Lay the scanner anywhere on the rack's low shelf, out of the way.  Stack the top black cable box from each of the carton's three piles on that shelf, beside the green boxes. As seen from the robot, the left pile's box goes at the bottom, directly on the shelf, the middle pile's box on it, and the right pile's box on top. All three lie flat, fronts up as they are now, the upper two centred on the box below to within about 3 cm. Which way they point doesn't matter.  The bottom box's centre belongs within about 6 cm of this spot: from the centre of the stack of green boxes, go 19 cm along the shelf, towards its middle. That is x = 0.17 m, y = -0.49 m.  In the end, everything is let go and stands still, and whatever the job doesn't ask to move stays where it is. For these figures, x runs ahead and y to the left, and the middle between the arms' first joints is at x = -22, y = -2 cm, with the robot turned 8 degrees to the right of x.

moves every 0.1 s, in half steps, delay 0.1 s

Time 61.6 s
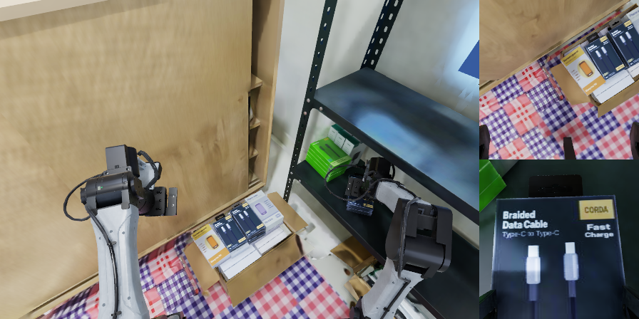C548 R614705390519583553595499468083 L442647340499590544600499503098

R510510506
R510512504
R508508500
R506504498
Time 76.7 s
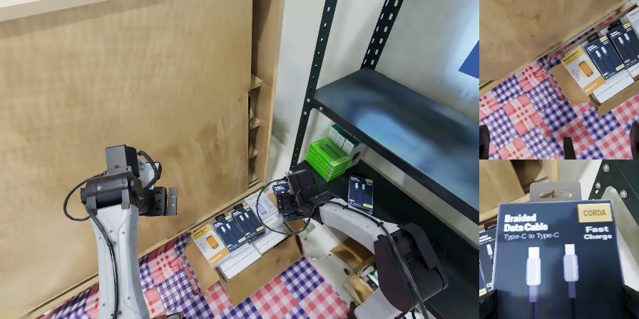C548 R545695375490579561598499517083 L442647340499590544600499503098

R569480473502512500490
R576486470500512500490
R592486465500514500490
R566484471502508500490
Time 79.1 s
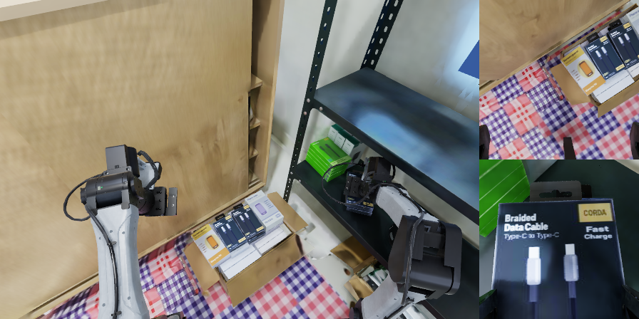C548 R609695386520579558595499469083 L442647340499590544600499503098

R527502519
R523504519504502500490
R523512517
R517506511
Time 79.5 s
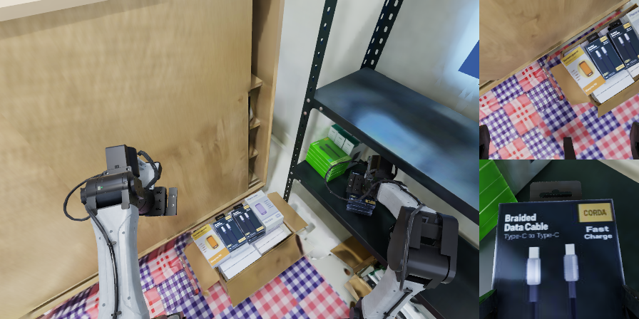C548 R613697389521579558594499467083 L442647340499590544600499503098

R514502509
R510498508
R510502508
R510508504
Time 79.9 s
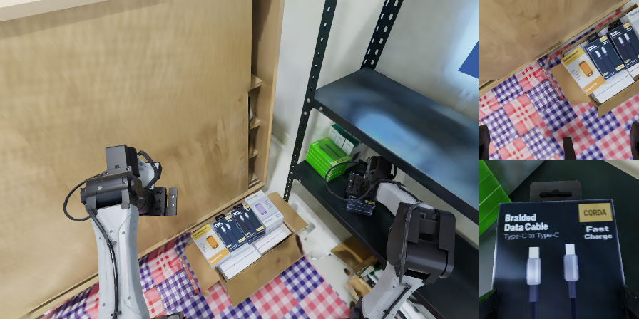C548 R614700391522579558594499466083 L442647340499590544600499503098

R508512502
R508514500
R506510496
R506508494
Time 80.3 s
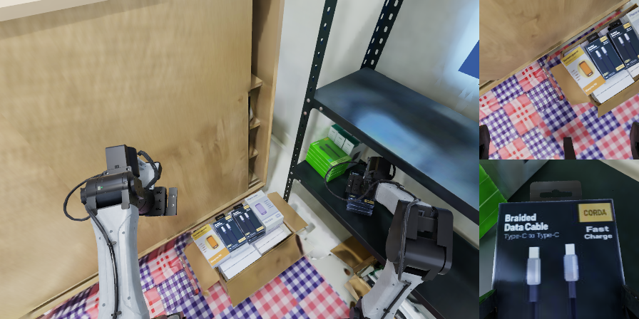C548 R615701392522578559594499466083 L442647340499590544600499503098

R506504492
R504504492
R504504492
R504502494
R504504492
R504504492
R504504492
R504504492
R504504492
R502504492
R500504494
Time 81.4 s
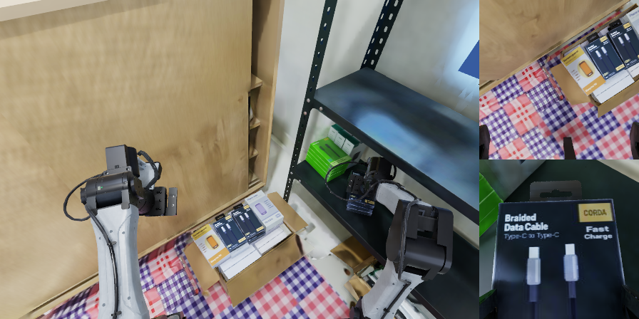C548 R616702392522578559594499466083 L442647340499590544600499503098

R496504494
R496502496
R498502496
R498502496
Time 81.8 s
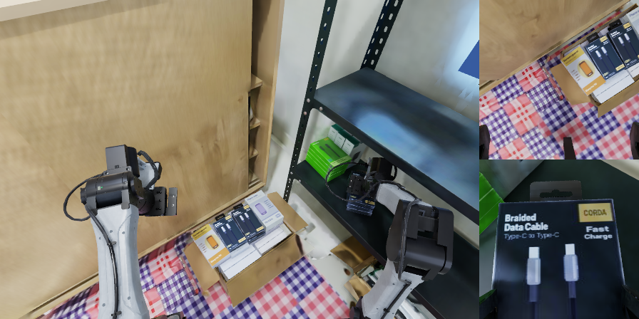C548 R616702392521578559594500466083 L442647340499590544600499503098

R498502496
R498502496
R498500496
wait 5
R500500498500500500516
R500498498500502500516
R500498498500502500514
hold
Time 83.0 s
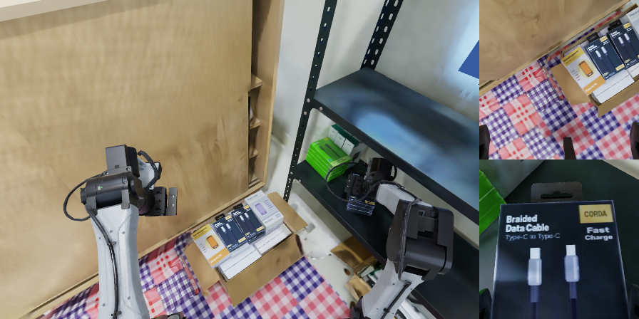C548 R616702392521578559594500467097 L442647340499590544600499503098

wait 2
R497478490
R493458484
R479422471
R468390466510500497500
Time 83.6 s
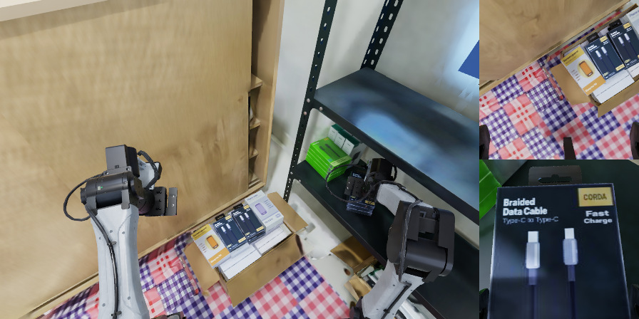C548 R615702389520581555594499467097 L442647340499590544600499503098

R454406462512502497500
R436440459508502496500
R430478452
R434492451
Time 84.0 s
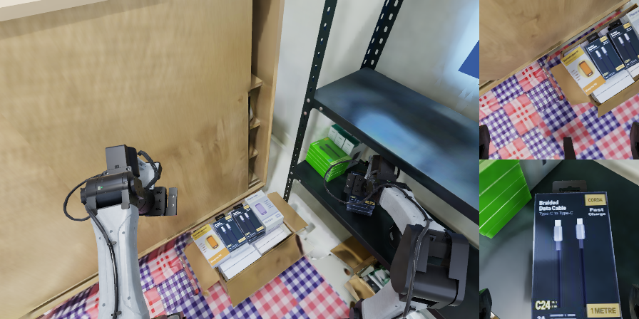C548 R607689382520578559595500468097 L442647340499590544600499503098

R444488457502506498500
R454484464504506498500
R463484470504508498500
R477488479504508498500
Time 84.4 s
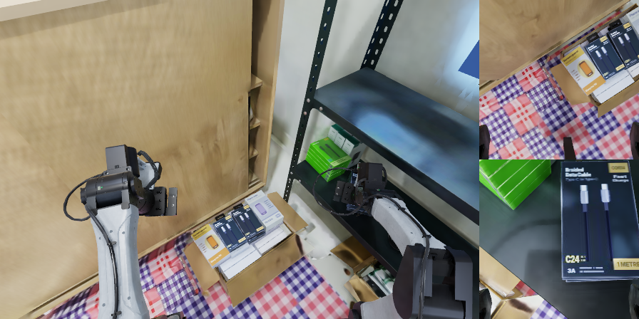C548 R596688374520579558595499469097 L442647340499590544600499503098

R481490483504506498500
R483490485502506498500
R483490487
R485490489
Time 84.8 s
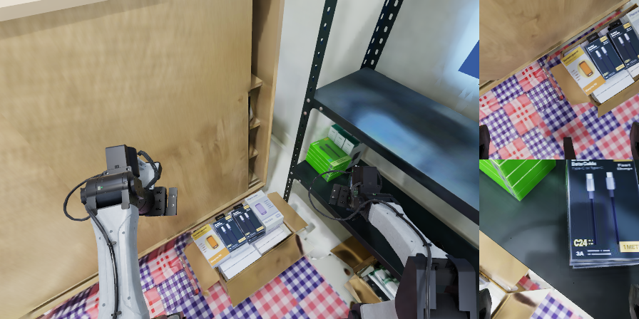C548 R593688371520579558595499468097 L442647340499590544600499503098

R487490487
R487490487
R485490489
R488492491
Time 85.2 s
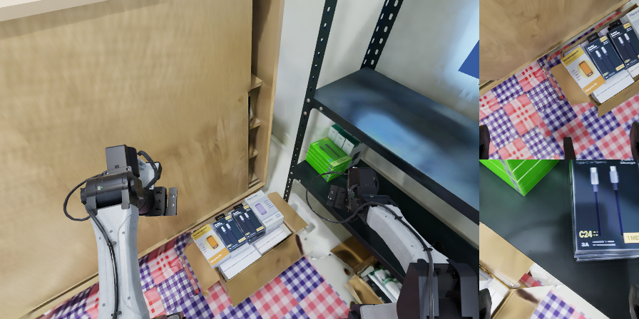C548 R590687369521579558595499468097 L442647340499590544600499503098

R492494494
R498494496
R498492498
R498492498
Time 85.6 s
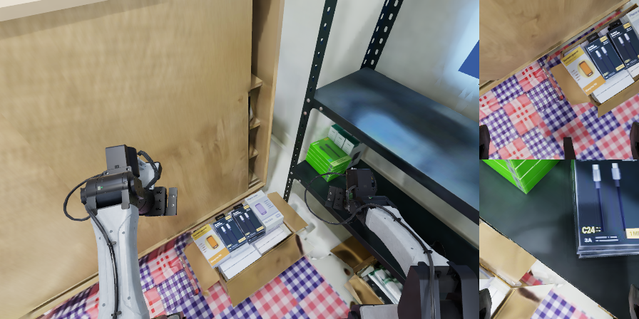C548 R589687369521579558594499467097 L442647340499590544600499503098

R498492498
R498492500
R498492500
R500494500
R500494500
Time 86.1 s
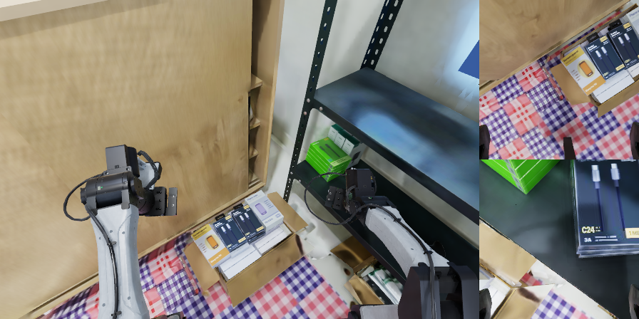C548 R589687369521578558594499467097 L442647340499590544600499503098

R500494500
R500494500
R500494500
R500494500
R498494500
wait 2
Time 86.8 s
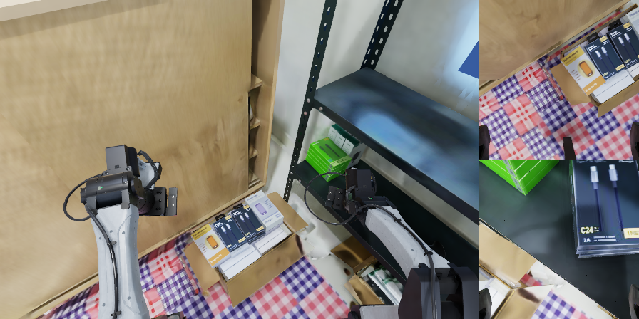C548 R589687368522578558594499466097 L442647340499590544600499503098

hold
hold
hold
hold
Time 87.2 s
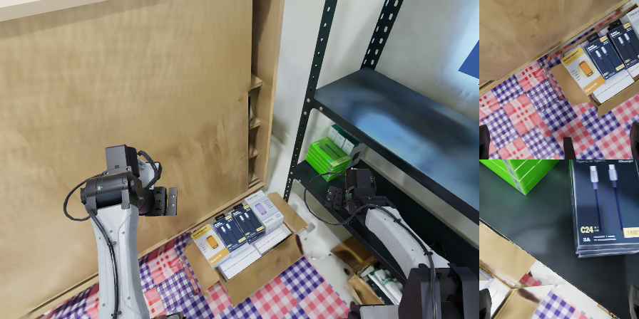C548 R589687368522578558594499466097 L442647340499590544600499503098

hold
hold
hold
hold
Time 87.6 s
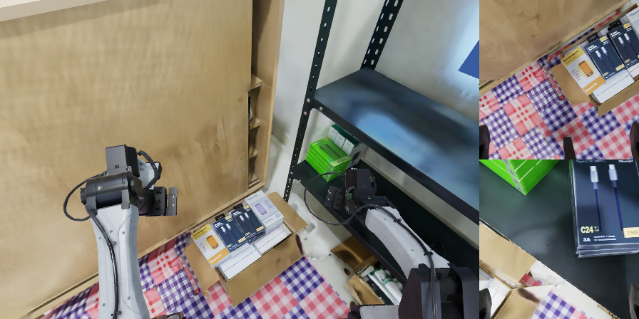C548 R589686368522578558594499466097 L442647340499590544600499503098

hold
hold
hold
hold
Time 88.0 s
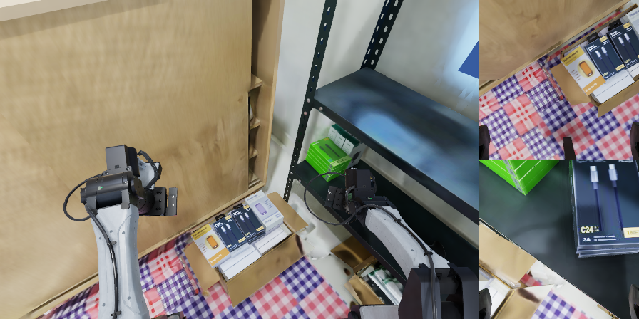C548 R589686368522578558594499466097 L442647340499590544600499503098

done
